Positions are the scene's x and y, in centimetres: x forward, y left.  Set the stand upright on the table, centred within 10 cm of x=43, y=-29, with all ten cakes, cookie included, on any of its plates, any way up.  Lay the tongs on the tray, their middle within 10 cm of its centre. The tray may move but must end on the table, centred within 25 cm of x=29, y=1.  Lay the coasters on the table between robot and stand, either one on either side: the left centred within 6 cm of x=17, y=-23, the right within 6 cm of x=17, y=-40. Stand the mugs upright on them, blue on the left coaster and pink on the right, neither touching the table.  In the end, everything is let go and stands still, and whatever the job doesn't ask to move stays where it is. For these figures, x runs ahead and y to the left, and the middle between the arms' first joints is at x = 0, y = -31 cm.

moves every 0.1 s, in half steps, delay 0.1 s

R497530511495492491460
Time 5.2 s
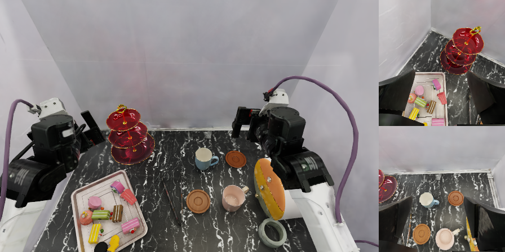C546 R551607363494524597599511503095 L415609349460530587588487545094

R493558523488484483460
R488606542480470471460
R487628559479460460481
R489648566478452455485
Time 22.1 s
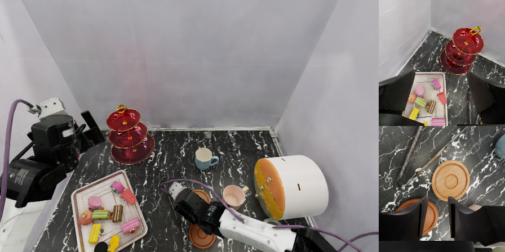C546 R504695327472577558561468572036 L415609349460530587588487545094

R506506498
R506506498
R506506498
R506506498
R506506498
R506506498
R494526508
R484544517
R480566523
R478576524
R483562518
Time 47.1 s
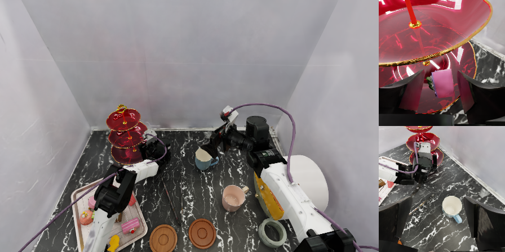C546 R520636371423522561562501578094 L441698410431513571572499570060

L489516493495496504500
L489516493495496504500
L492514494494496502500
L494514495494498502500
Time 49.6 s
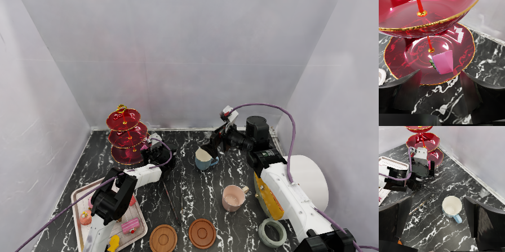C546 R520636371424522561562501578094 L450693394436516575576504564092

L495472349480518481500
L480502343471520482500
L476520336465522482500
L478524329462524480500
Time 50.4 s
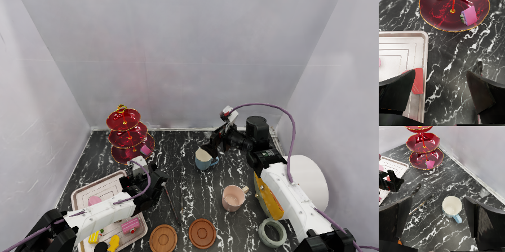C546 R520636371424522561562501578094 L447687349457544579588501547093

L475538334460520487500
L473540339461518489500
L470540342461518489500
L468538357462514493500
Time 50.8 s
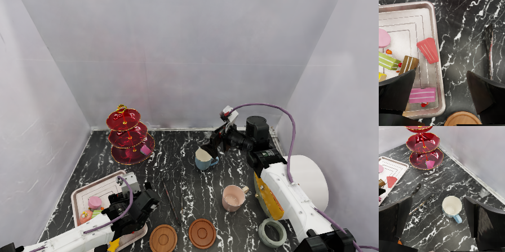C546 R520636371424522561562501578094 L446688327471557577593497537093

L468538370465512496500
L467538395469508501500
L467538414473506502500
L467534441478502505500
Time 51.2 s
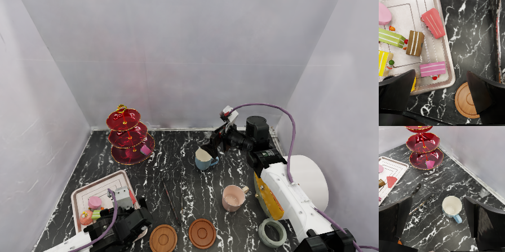C546 R520636371424522561562501578094 L445689313480566572595496531093

L471530461485500507500
L477526472488500508500
L480526477490500507500
L481524481492500507500
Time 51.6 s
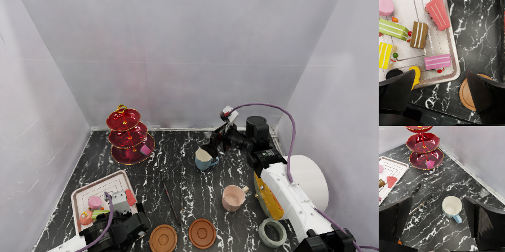C546 R520636371424522561562501578094 L444689311480568570595496531093

L482524483492500507500
L485520484494502506500
L490512488
L496504495
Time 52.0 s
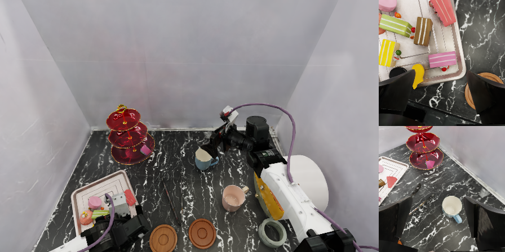C546 R520636371424522561562501578094 L442693308478570568595501531093

hold
hold
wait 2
L518502530506504492500
L537506558512508486500
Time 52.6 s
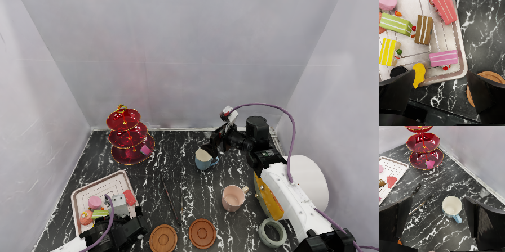C546 R520636371424522561562501578094 L442693308478570568595500530093

L531524574514506485500
L523536581515502487500
L511554555508500493500
L508562533505500496500
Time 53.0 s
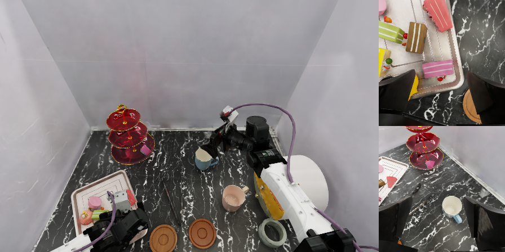C546 R520636371424522561562501578094 L442700316479569569595497532093

L507552515503502497500
L505540509502502499500
L501516504500502500460
L497502499498500501460
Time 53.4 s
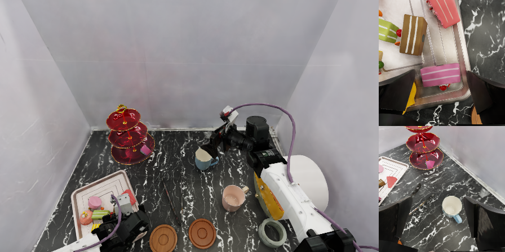C546 R520636371424522561562501578094 L441708315479570568595499531083

L494500495499500503460
L495500497499500503460
L496500499499500503460
L496498501500500500460
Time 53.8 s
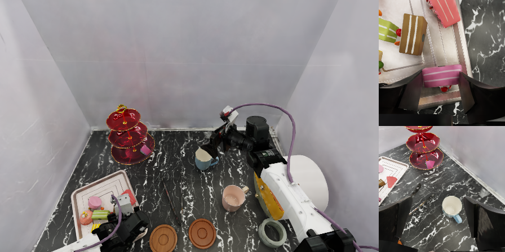C546 R520636371424522561562501578094 L440708315478570568595500531058

hold
hold
L499484498
L499470496
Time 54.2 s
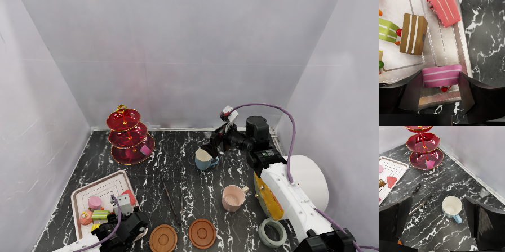C546 R520636371424522561562501578094 L440708315478570568595500531058

L501450496
L508432498
L511428503
L511438501
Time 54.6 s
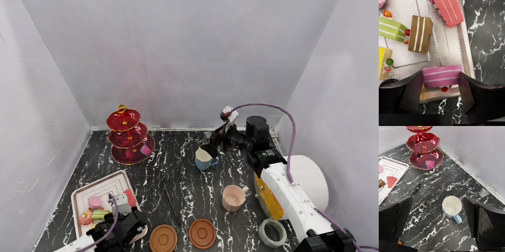C546 R520636371424522561562501578094 L440701314478571567595501531058

L506460500
L505474503
L508478506
L511478509505498496490
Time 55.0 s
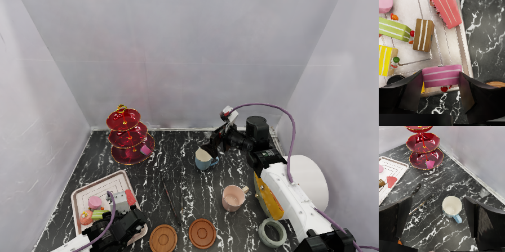C546 R520636371424522561562501578094 L439699312477572566595503530058

L514478510505498496490
L514476512506498494490
L514480512507498496490
L507490508
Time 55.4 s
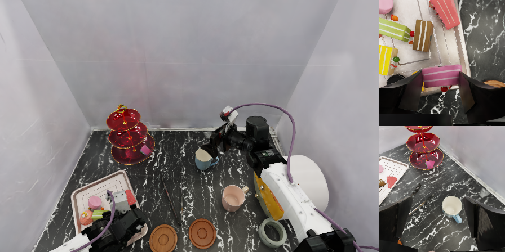C546 R520636371424522561562501578094 L440697313478571567595500531058

L501496504
L497498503
L497498503
L497498503
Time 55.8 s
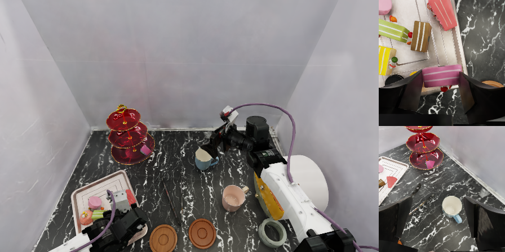C546 R520636371424522561562501578094 L440696313478571567595500531058

hold
hold
hold
L509474550515498502490
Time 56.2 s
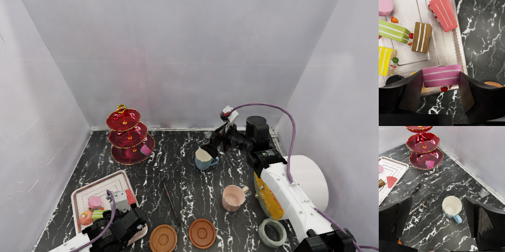C546 R520636371424522561562501578094 L440696314477570568595500531058

L518448597533498504490
L517418643547492509490
L510398667555486510490
L503396665556484512490
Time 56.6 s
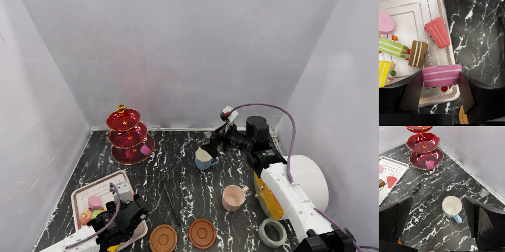C546 R520636371424522561562501578094 L442689328472559576594500535058

L499402657552484513490
L498414643546486513490
L499420637542488514490
L501422632540488513490
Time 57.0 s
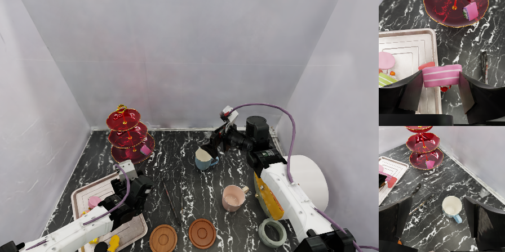C546 R520636371424522561562501578094 L442679350461540583590499543058

L502424629539488511490
L502428629539488511490
L504430627536490510490
L501438625533490511490
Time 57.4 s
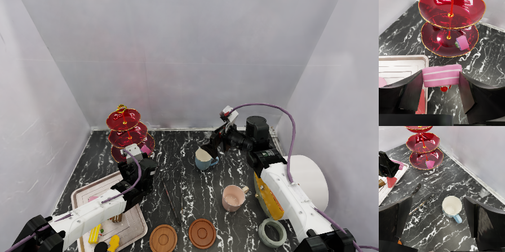C546 R520636371424522561562501578094 L442672368453525585587499548058

L501442625529492512490
L501454611518494511490
L501468596509498510490
L498482574500500508490
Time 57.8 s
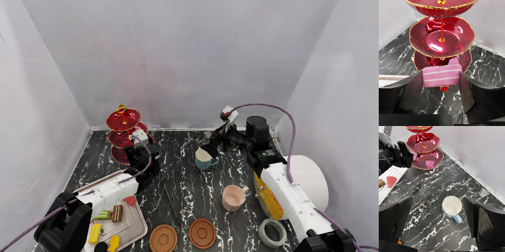C546 R520636371424522561562501578094 L443668385448515584585501553058

L496494560494502508490
L485502567492498507490
L478508576491494505490
L466514586496490501490
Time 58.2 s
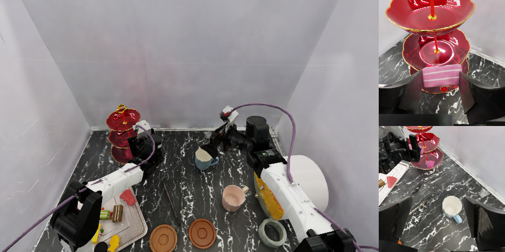C546 R520636371424522561562501578094 L443665396444514582583503556058

L457520583499486498490
L461526571505488496490
L469526562511490495490
L478544538509494495490
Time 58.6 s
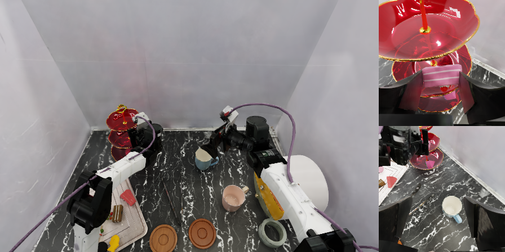C546 R520636371424522561562501578094 L437670407438514577578503563058

L486554523507498496490
L495522512505500496490
L500494506505502496490
L501492502501504497526
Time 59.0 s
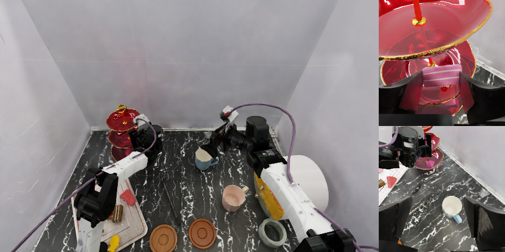C546 R520636371424522561562501578094 L436674409436513576576503564058

L501492504501504497526
L501492504503504497525
L501494504501506497500
L504494505501506497500
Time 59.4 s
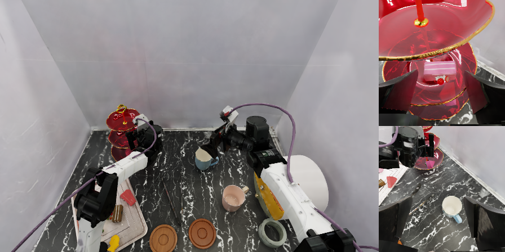C546 R520636371424522561562501578094 L436674409435513575576502565083

L504494505501506497500
L504494505501506497500
L503494503501506497500
L501494504
L501494502
L500494500
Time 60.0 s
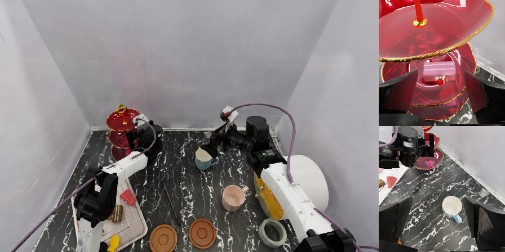C546 R520636371424522561562501578094 L436674409436513576577502564083

L499494498
L499494496
L496496495
L496496495
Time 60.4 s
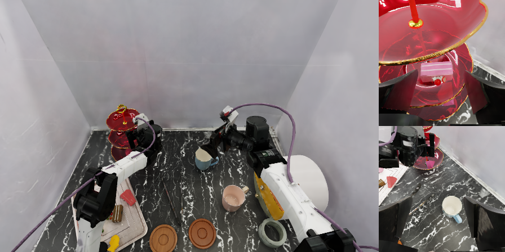C546 R520636371424522561562501578094 L436673410438514577578501562083

L497496497
L497496497
L497498499
L497498499
L497498499
L509482481
L522468464
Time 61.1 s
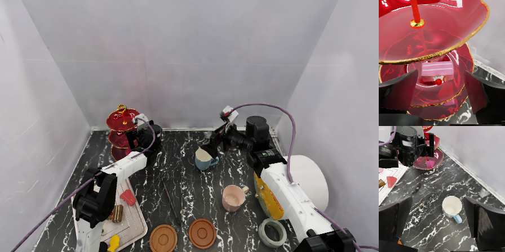C546 R520636371424522561562501578094 L436673409438514577578501563083

L537456430500512500500
L547448402500524500500
L548458370497536499500
L543460363498542494500
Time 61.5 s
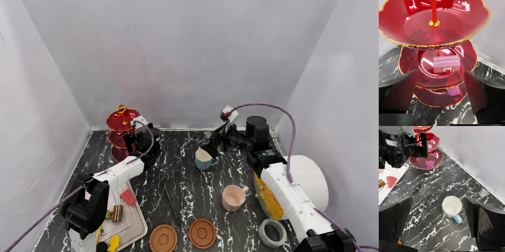C546 R520636371424522561562501578094 L438666394442514580581502558083

L523480359493538492500
L509500359487532492500
L496530361479526492477
L491556356473522494477
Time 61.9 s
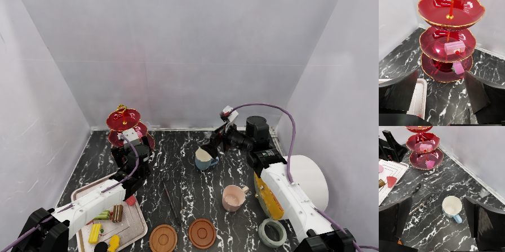C546 R520636371424522561562501578094 L437659370455516588589498546077

L486582356467520494483
L484598354465518494500
L483612359465516496500
L484624361465516496500
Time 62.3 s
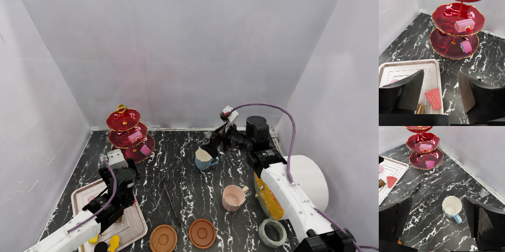C546 R520636371424522561562501578094 L432665347463525590592496539060

L483634365464514499500
L480636368464514499500
L481620384468510499500
L481608399471508501500
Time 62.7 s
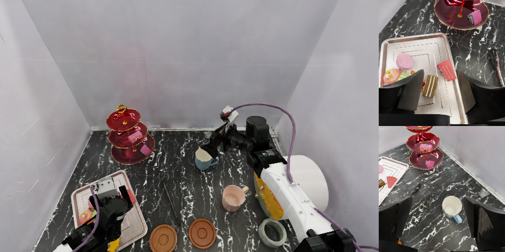C546 R520636371424522561562501578094 L429681327472535589595495532060

L485584425474504504500
L485568444476500505500
L485550465480498510500
L487536477485498511500
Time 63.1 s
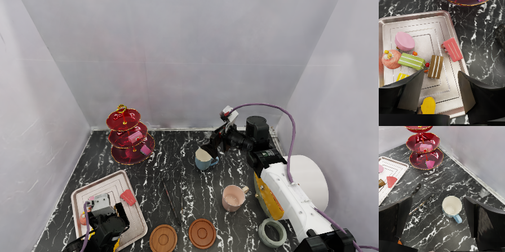C546 R520636371424522561562501578094 L428688319476541588596493529060

L489526485488498510500
L490522488488498510500
L493522490491498511500
L493522492489498512500
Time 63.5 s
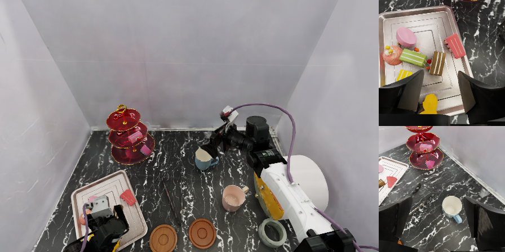C546 R520636371424522561562501578094 L428689318476542587595494530060

L494518494491500511500
L492512496494498508500
L495502497
hold
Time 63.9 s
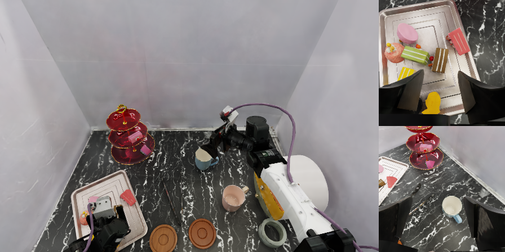C546 R520636371424522561562501578094 L427691317474545585595499530060

hold
hold
hold
hold
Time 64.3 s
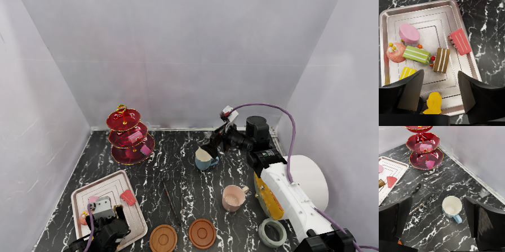C546 R520636371424522561562501578094 L427691317473544585595500530060

L514494519506506494500
L526490538511510488500
L524496551513510488500
L522502556513510490500
L517512553512510490500
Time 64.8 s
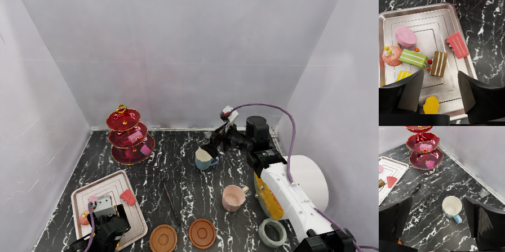C546 R520636371424522561562501578094 L427693321473542587595497531060

L514516550512510492500
L512526538510508491500
L513534529510508491500
L514538517506508492500
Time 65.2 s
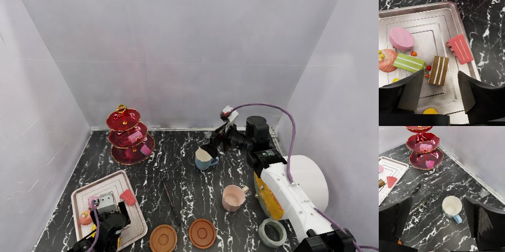C546 R520636371424522561562501578094 L426700324473542587595498531060

L512536511505506494500
L511522509505506494500
L511514509503506495500
L510502505503504495460
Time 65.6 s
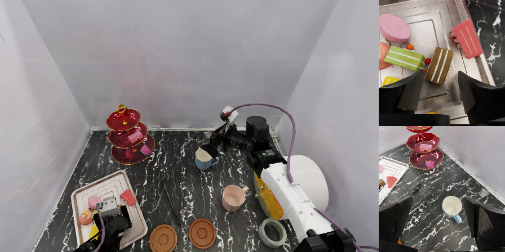C546 R520636371424522561562501578094 L425708323472545585595502530060

L507496502501504496460
L507494502501504496460
L505494503501504496474
L508496504501504497475
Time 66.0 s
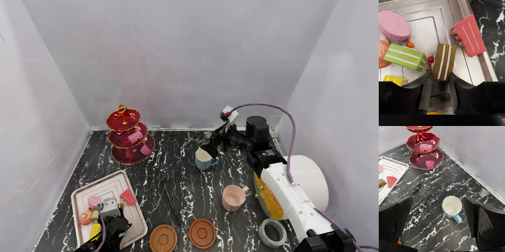C546 R520636371424522561562501578094 L424708323472545585595502530026

L508496504501504497475
L508496504
L506496505
L507488502
L509480501
L508464500
